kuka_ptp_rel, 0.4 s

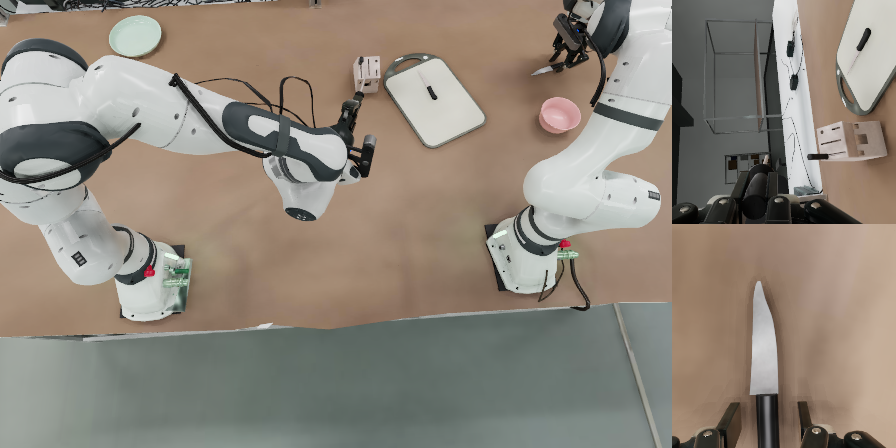R joints -19 46 -9 -89 15 129 -141, 620 -810 15, -4 12 -99, 96 28 0, 44. L joints -58 14 -20 -129 118 116 -53, 313 -73 277, 89 -42 -16, -15 6 -99, 16. Camera -286 18 1078, 33 -2 -94, -7 -100 0

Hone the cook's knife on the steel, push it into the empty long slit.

R: PTP_REL {A1 0.00, A2 0.00, A3 0.00, A4 0.00, A5 0.06, A6 0.00, A7 0.00}
R: GRIP(0.4)
L: GRIP(0.0)
